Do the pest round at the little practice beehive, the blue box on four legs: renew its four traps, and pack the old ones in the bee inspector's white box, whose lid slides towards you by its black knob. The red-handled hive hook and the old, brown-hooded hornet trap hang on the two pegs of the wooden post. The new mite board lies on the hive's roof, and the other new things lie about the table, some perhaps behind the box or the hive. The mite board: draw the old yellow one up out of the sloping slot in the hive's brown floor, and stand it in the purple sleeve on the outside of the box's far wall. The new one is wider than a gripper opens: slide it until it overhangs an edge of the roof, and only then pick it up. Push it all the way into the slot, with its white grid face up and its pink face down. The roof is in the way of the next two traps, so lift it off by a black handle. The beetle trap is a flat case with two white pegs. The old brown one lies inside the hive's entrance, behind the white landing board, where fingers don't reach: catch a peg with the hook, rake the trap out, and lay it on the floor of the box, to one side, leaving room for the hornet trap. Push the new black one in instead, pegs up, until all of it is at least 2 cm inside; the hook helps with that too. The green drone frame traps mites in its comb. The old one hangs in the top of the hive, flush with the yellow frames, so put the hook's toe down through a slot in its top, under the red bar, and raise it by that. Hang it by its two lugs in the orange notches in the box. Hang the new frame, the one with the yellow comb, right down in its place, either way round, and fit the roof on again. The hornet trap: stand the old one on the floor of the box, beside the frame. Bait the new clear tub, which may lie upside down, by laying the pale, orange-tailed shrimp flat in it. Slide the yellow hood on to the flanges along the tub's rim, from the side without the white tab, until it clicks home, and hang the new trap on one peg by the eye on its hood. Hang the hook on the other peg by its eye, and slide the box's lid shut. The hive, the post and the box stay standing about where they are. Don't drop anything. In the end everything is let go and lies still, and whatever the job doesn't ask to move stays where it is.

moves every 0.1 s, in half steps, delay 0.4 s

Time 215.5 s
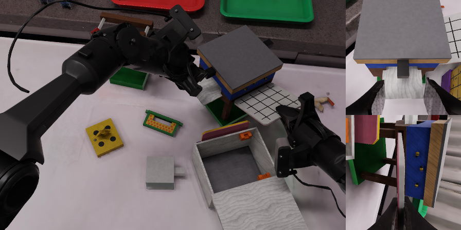C560 R555647345464541584479409536005 L514635361560571537552501414041

R497498508
R498496504
R498496504
R498498504
R498498504
R498498502
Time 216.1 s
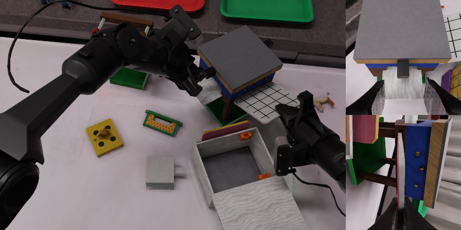C560 R555648346464541584479409536005 L514635361560571537552501414041

R498498502
R498498502
R498498502
R498498502
R498498502
R498498502
R496496504
R493496507500498500496
R493496507
R495496507
R495496507
R495496507
R495496507
R495496507
R495496507
R495496507
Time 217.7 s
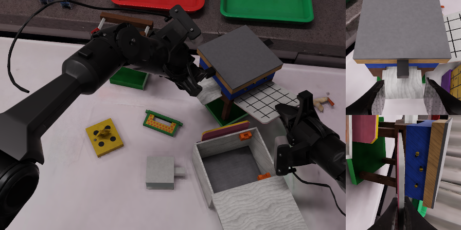C560 R555647346464541584479409536005 L514635361560571537552501414041

R494496505
R494496505
R495498507
R495498507
R494496505
R498496500
R502496496
R503496492500500502496
R501496492
R499498492
R499498492
R499498492
R499496492
R499496492
R499498492
R499498494
R501500494
R504500496
R504500498
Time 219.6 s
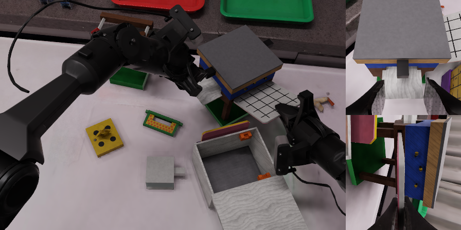C560 R555647346463541584480409535005 L514635361560571537552501414041

R504502500
hold
hold
hold
hold
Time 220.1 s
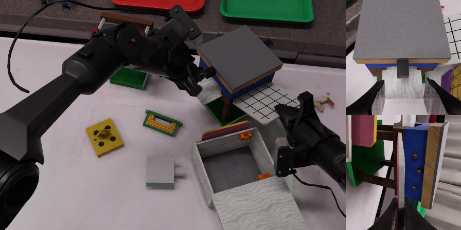C560 R555647345463540584480409535005 L514635361560571537552501414041

R504504500
R506506497
R504504498
R500504498
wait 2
R494502505
R491502509
R491502511
R493502511
R495502511
R495500511
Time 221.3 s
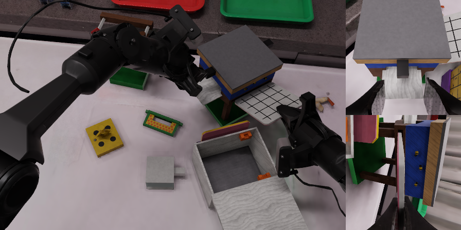C560 R556647345463541584479409535005 L514635361560571537552501414041

R497500508
R497500508
R499502506
R498502504
hold
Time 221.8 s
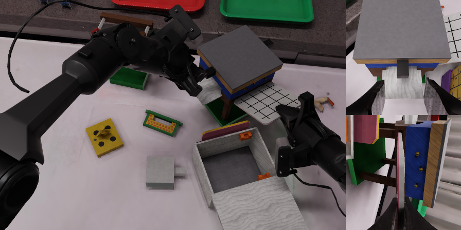C560 R555647346463541584479409535005 L514635361560571537552501414041

hold
hold
hold
R497504506498498498496
R493508513
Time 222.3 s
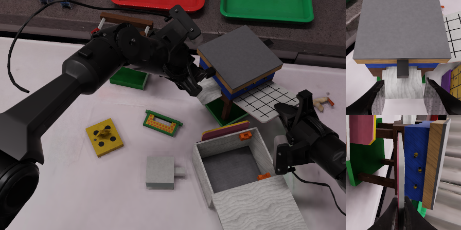C560 R555647346463541584479409535005 L514635361560571537552501414041

R483512528
R474516541502500500496
R469518547
R469518549504502500496
R477510535
R481504530504500502496
R481502528
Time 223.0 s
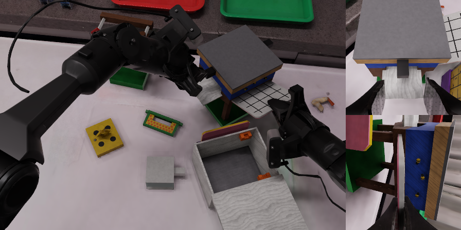C560 R551650352463541583478409536005 L514635361560571537552501414041

R481500526506500501496
R484498522
R486494520
R488492517
R488490515
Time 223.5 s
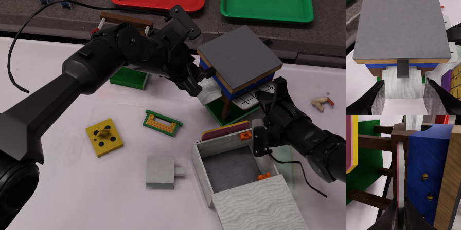C560 R547654359464541584479409536005 L514635361560571537552501414041

R488490515
R488490515
R489490513
R491490511
R491490509
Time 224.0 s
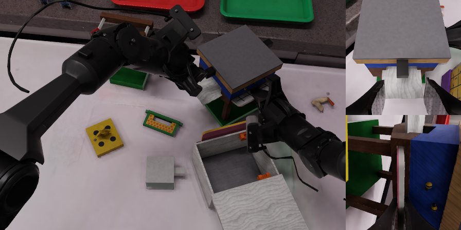C560 R546655362464541584479409535005 L514635361560571537552501414041

R491490509
R491490509
R491494509
R491502509502498502496
R491506509500498500496
R493504509
R493504509
R493504507
R493504507
R495504507
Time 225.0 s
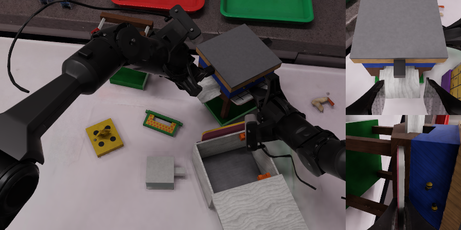C560 R545655362464540584479409535005 L514635361560571537552501414041

R495504507
R495504507
R493504507
R495504507
R493504507
R493504507
R495504507
R492504505
R494504505500498500514
R494504505500498500510
R494504505500498500506
R492498505
R493496507
R493498507
R496496500
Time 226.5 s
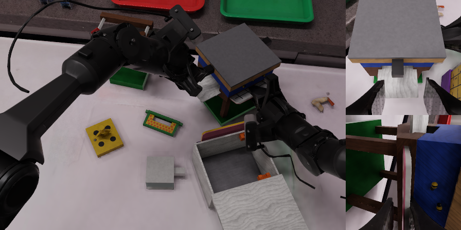C560 R545656363464541584479409536015 L514635361560571537552501414041

R498494496
R501492492
R503492488
R504490483
R504486479
R504486481
R504488483
R503490488
R503490488
R503490490
R503490490
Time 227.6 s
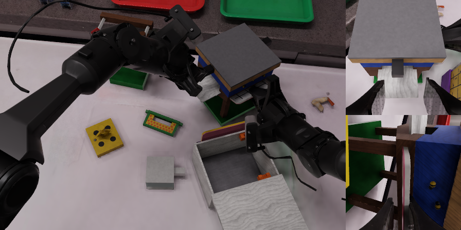C560 R545656361464541584479409536014 L514635361560571537552501414041

R503492492
R502494496
R500494498
R500496500
hold
hold
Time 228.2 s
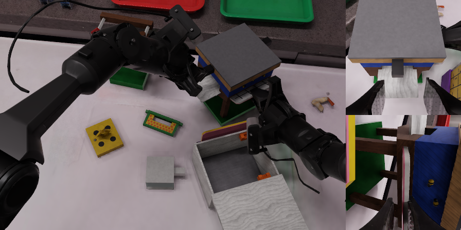C560 R546655360464541584479409535014 L514635361560571537552501414041

hold
hold
hold
R500500500500500500486
R500500500500500500486
